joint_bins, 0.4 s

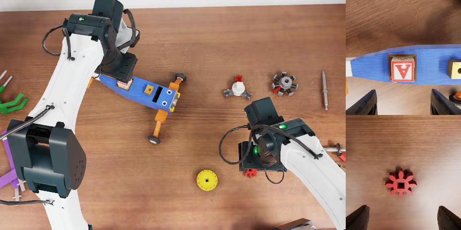R joints 16 78 45 -56 2 19, 202 -195 75, 3 -2 -100, -5 -100 2, 65. L joints -12 118 109 -71 2 11, 429 151 162, 17 -7 -98, -39 -92 0, 52. Camera 24 20 904, 36 0 -93, -3 -100 -1

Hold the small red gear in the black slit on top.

129 128 128 128 130 129 176 128 128 128 128 128 128 141
